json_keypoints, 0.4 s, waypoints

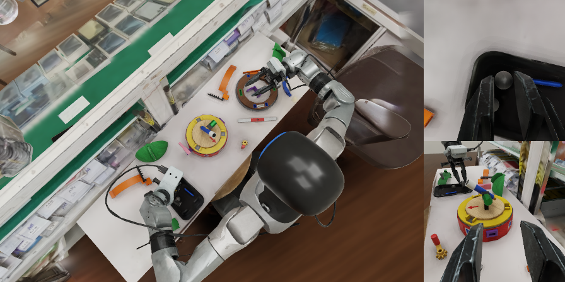R 262 -178 160, 21 96 -16, 98 -21 0, 31. L 215 199 48, 16 -47 -87, -95 -31 0, 15. Camera 82 155 919, 18 -16 -97, -67 -74 0
{"right": {"points": [237.3, -293.9, 179.1, 237.3, -172.8, 159.5, 287.4, -183.6, 159.5]}, "left": {"points": [195.9, 255.6, 152.3, 198.0, 193.6, 48.1, 231.4, 204.6, 48.2]}}

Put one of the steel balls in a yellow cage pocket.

{"right": {"points": [237.6, -293.9, 179.2, 237.3, -172.7, 159.7, 287.6, -183.5, 159.6]}, "left": {"points": [229.9, 193.9, 207.8, 229.3, 135.8, 102.3, 249.0, 133.9, 105.1]}}
